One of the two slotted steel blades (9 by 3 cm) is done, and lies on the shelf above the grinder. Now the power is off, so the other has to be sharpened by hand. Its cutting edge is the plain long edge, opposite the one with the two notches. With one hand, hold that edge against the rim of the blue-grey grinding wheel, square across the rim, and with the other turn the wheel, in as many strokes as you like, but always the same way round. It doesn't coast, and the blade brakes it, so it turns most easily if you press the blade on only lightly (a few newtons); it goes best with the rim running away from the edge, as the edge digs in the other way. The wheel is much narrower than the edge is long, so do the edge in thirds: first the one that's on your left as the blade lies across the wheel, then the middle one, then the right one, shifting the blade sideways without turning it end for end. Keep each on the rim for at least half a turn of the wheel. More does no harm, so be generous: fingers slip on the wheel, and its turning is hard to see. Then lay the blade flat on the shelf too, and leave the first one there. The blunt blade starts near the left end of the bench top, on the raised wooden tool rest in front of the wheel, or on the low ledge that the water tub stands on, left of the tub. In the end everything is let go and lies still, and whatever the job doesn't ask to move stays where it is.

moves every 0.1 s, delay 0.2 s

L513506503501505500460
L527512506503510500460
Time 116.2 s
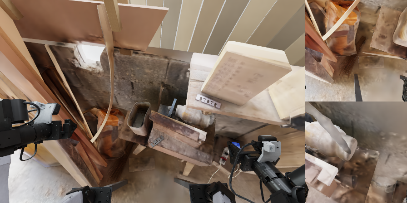C561 R585623269498555584600500503094 L406625284499589545600498506094

L538516508504513501475
L541511509508514501494
L538507511511513501500
L524501510510508500500
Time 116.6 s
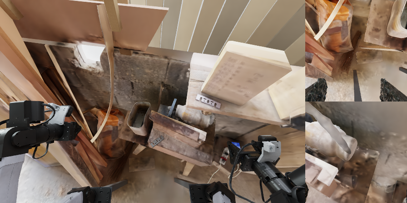C561 R585623269498555584600500503094 L415632285505591541600497494052

L524502511509507500500
L527505512509508500500
L537511510509512499500
L526505508508508499500
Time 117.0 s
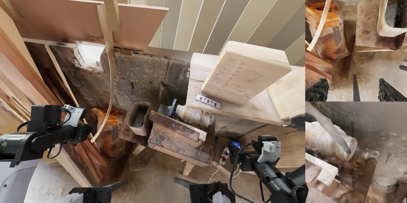C561 R585623269498555584600500503094 L425636286510589544598498482050

L526502510509508498500
L530503510510509498500
L539509508510512498500
L528504507509508498500
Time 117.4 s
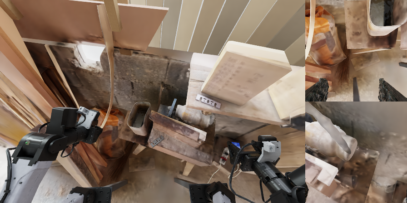C561 R585623269498555584600500503094 L435642287516588544595498470050

L527501508509507497500
L530501509510508497500
L539507506510511497500
L529503505509508497500
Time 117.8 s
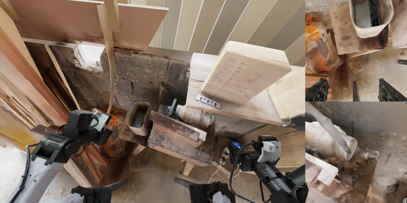C561 R585623269498555584600500503094 L445648287522587544591498458050

L529501506509507496500
L533500506510508495500
L542505502510511495500
L532502502508508496500
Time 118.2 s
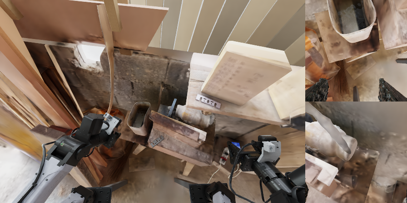C561 R585623269498555584600500503094 L455653286528585544585499448050

L531501503508508495500
L534501502509508494500
L542507497509511494500
L533504499507508495500
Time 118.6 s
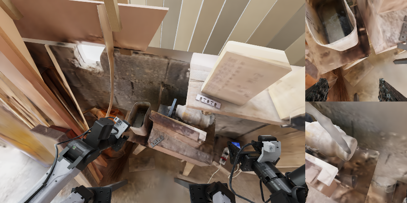C561 R585623269498555584600500503094 L465656284536582544579499438050

L533503501507507494500
L536505500508508493500
L543511494507510493500
L533507497506507494500
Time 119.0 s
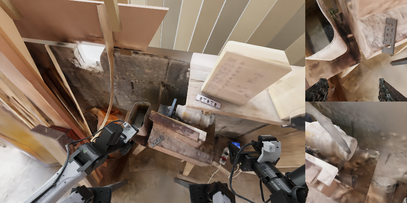C561 R585623269498555584600500503094 L475660281543579543571500429050

L530506500506505493500
L528507502507504493500
L529511499506505493500
L527511500505505494500
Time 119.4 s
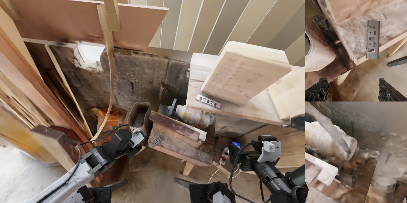C561 R585623269498555584600500503094 L484666277549577540564500423050

L523505503506503494500
L519502505506502494500
L515502505505501494500
L512502506504500495500
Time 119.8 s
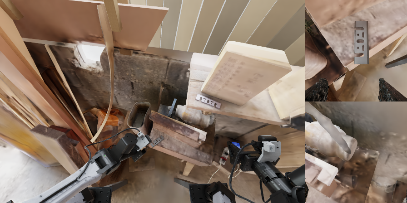C561 R585623269498555584600500503094 L490672275553575539559500419050

L511502506503500496500
L511502505503500496500
L510503504503500496500
L509504503503500497500
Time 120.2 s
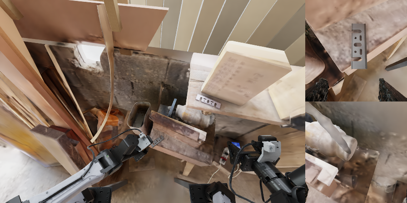C561 R585623269498555584600500503094 L492674276555574539558500419050

L508501503502500497500
L508497504502499497500
L507496504503499497500
L506496504502499497500
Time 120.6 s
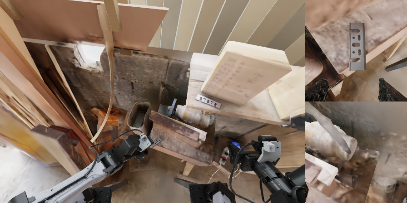C561 R585623269498555584600500503094 L492676275556573539557500418050

L506496504502499497500
L505497503502499498500
L504497503
L503498502
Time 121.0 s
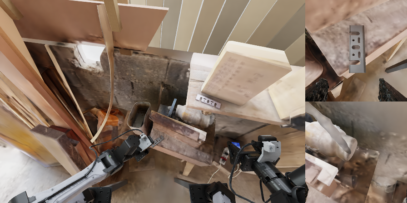C561 R585623269498555584600500503094 L493676276556572540558500418050

L501499502
hold
hold
hold
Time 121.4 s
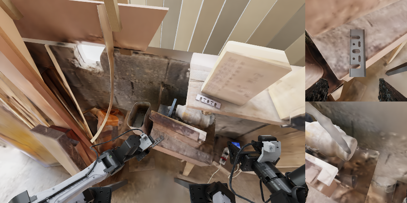C561 R585623269498555584600500503094 L494675277557571541558500419050

hold
L504509501
L507518502
L511530503500499500500
L511532503
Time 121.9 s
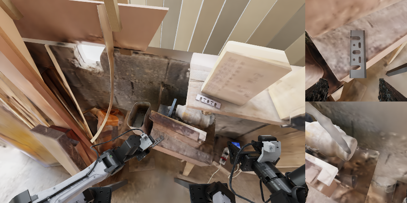C561 R585623269498555584600500503094 L495677277557571541558501419050

L511524505501498498500
L510515507502498497500
L509509508503498496500
L507509506503499497500
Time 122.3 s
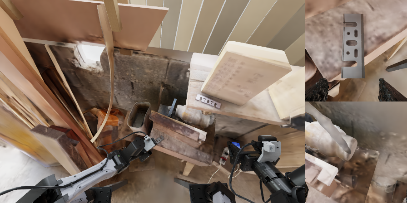C561 R585623269498555584600500503094 L497688276555574539559500419050

L505510504502499498500
L504508503
L504507503
L503506503
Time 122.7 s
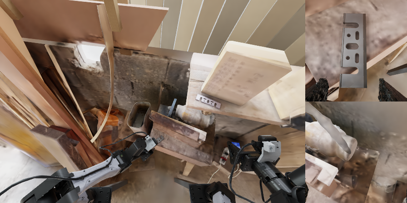C561 R585623269498555584600500503094 L499692278555572541559500420050

L502507502
L502508502
L501506501
L501503501
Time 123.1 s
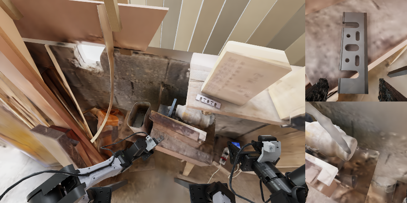C561 R585623269498555584600500503094 L499695278556572542560500420050

L499504499
L499504499
L498504499
L498504499
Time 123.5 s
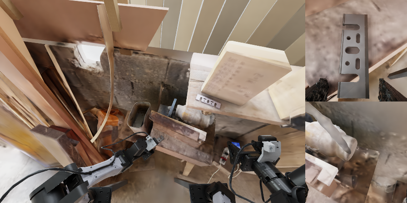C561 R585623269498555584600500503094 L500695279557571543560501420050

L498504498
L498504498
L498504498
L498504498
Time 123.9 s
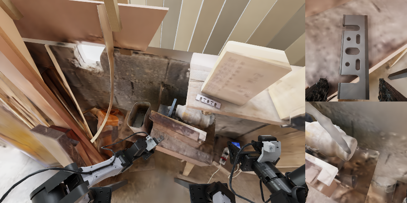C561 R585623269498555584600500503094 L500695279557570543560501420050

L498504498
L498503498
L498503498
L498503498
L498503498
L498503498
L498503498
L498503498
L498503498
L498503498
L498503498
L498503498
L498503498
L498503498
L498503498
L498503498
L498503498499500501460
L498503498499500501460
L499502497499501500469
L499503497499501500472
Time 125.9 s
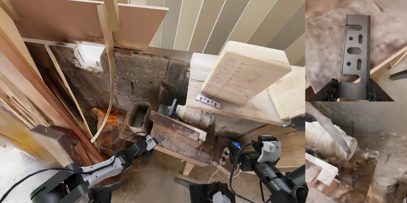C561 R585623269498555584600500503094 L500695280556570544561502421030

L499503497499501500472
L499502498499501500472
L499502498
L500502498
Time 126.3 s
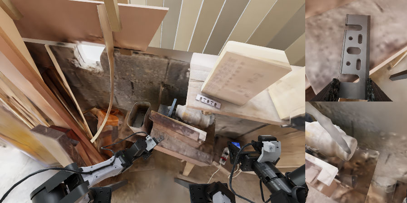C561 R585623269498555584600500503094 L500695280556570544561502421029

L500502498
L500502498
L500501498
L500501498
L500501498
hold
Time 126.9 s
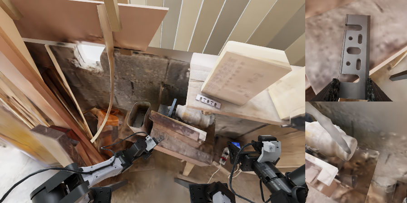C561 R585623269498555584600500503094 L500695280556570545561502421029

R497502502500495499474 L499492497
R494504504500490498474 L498482496
R489507507501483497486 L496469491500503500490
R485510509501478497500 L496455489502505500490
R481512508502474497500 L501450487504509500490
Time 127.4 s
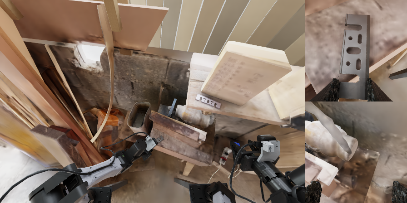C561 R584623270496555583600498507068 L499695278555572543560501420029

R478513507503472497500 L509444489507513499490
R475514505504471498500 L518446493509516498490
R472514503504471499500 L525445498511518497490
R470514501504470500500 L530446502513518495490
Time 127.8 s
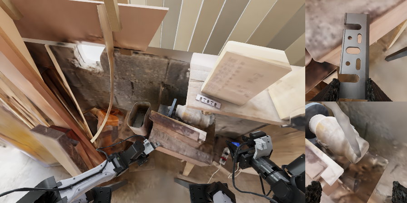C561 R581626273480555581596494528068 L493692270550580533555501416029

R468514499505470500500 L532447504513519494490
R466514497505470501500 L534445506514519493490
R464514495506470502500 L536444508515519493490
R464512494506471502500 L537441510515519492490
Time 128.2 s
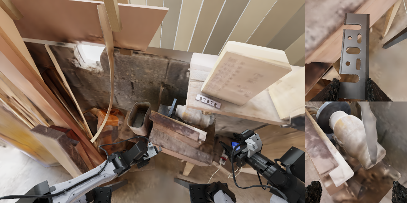C561 R576631275462553576586489550068 L495688265549584525540503409029

R463512492506471503500 L537440511515519493490
R463510491507471503500 L535437514516519492490
R463509489507472504500 L534436515516519493490
R463509488507473504500 L531434516516519493490
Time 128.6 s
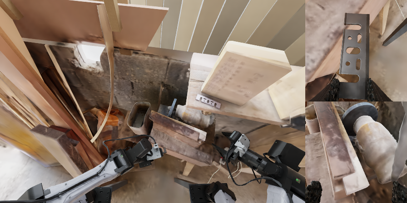C561 R568635275445551566569483571068 L501680265551583521525509404029

R462508487507473505500 L530432518516519493490
R461508486507473505500 L526432519516519493490
R461508486507474506500 L521433520516519494490
R461509486507477506500 L516439519515518494490
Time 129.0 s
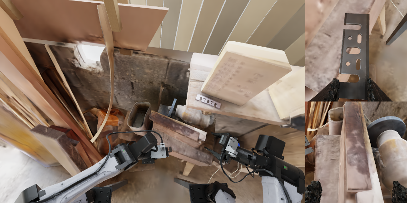C561 R559639274429548552547477585068 L507668267553583518508516402029

R465508489507481506500 L512447520513515494490
R470505493507485505500 L510454519512512494490
R476501496507489505500 L510458517511511494490
R484497497505493505500 L511461515510508492490
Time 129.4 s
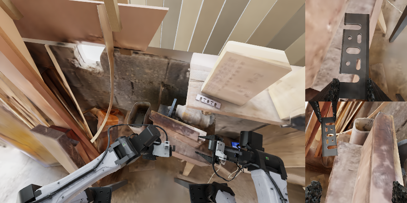C561 R548645270418546535526475593068 L509659269554583514493521403029

R486495498503496506500 L511461515510506491490
R486495498501498506500 L511462516510505490490
R484496497500498506500 L513461517510505490490
R485495497500498506500 L514461518510505489490
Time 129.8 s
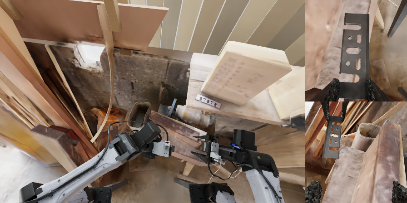C561 R543646271416544531519469593068 L508658270552585511486521403029

R487495498500499506500 L514461518510504489490
R488497498499499506500 L513462517510504489490
R489497498499499505500 L513462517510504489490
R492496498499499504500 L514462517510503489490
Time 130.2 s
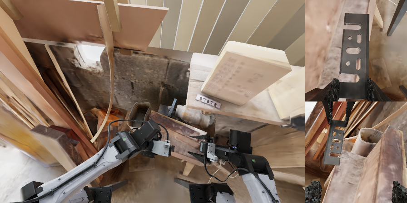C561 R540646271414542530517468593068 L508657270552585510483522404029

R494496497499499504500 L514463517510502489490
R496497496498499503500 L514464516510502489490
R496498495498499503500 L514464516510502489490
R496498494498499503500 L514464516510502488490
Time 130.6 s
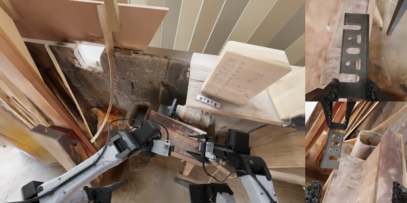C561 R538646272414540530518468593068 L508656270551585509481522404029

R496498494498499503500 L513467515509501489490
R496498495499499503500 L510476511507501491490
R497498496 L508482507505501493490
R498498498 L505487504504500495490
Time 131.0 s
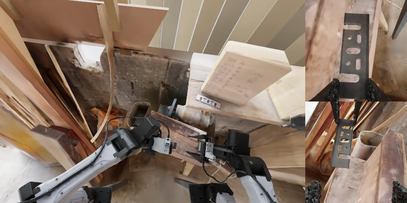C561 R538646271413540530518469593068 L509651273556582513482527405029

R499498499 L503490502503500497490
L501492501
L499494500
L499494499
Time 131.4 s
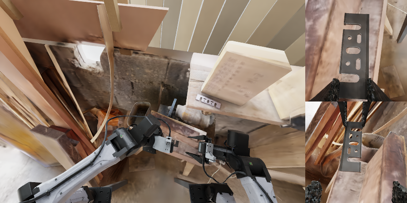C561 R537646270413539529518470594068 L511649275559580514482530406029

L499496499
L499498499
hold
hold
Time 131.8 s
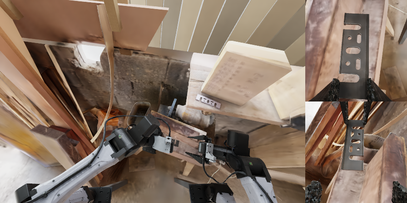C561 R537645270412538529518470594068 L511647275560579515482532407029

hold
R492504502
R484507504501502499500
R486506504
R489505509502505498500
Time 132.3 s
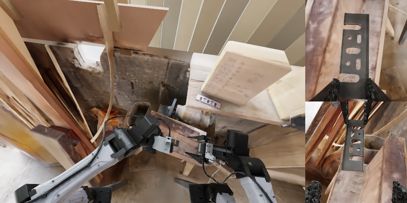C561 R536646270412538528517470594068 L511647275560579515482532407029

R491504514503507498500
R490507513502507498500
R491505513502507498500
R494501515503507498500
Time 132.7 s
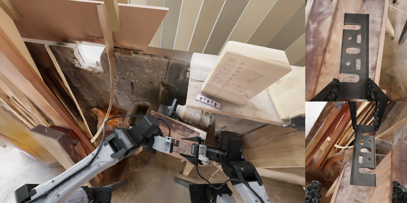C561 R530649269411537527515470594068 L511647275560579515482532407029

R495501514503507498500
R497501512503506498500
R497502511503506498500
R496502511503506498500
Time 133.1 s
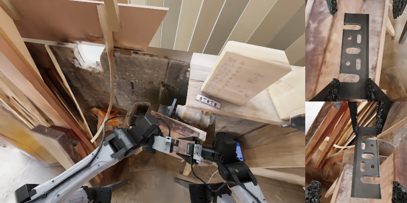C561 R527650270412538528517469594068 L511647275560579516482532407029

R496502510503506498500
R499500510503505498500
R502499511503505498500
R503498510503505499500
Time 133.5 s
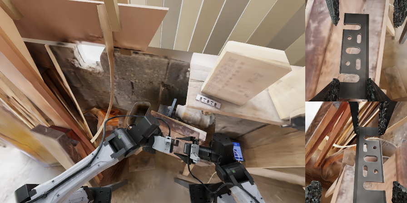C561 R525651270412538529518469594068 L511647275560579516483532407029

R503498509503505499500
R503499509503505499500
R502499507503504499500
R501499504502502499500
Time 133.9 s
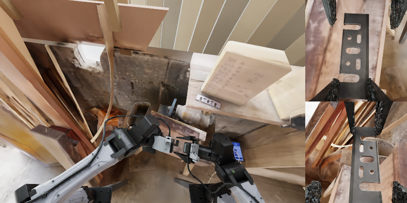C561 R525651272413538531519468593068 L511647275560579516483532407029

R501499502
hold
hold
hold
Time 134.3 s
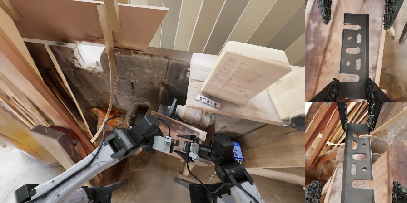C561 R525651273414539534522467592068 L511647275560579516483532407029

R499499499500499500460
R499499499500499500460
R500499499500500500460
R499499499500499500471
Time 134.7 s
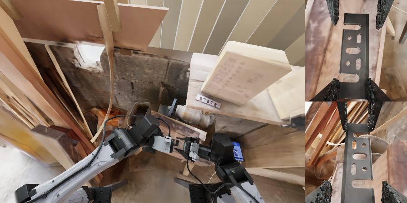C561 R526651273414539534522467592039 L511647275560579516482532407029

R499499499500499500471
R499499499500499500472
hold
hold
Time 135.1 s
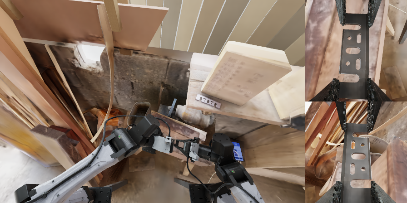C561 R526651273414539535522466592029 L511647275560579516482532407029

hold
hold
hold
L500500500499500500518
L500500500499500500518
L500500500500500500516
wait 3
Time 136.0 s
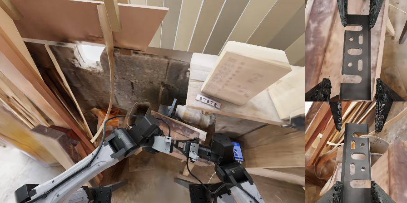C561 R525651273414539534521467592029 L511647275560579516482532407045

L493489500497499498523
L487477499495498495523
L487470502490495490512
L490468503485493486500
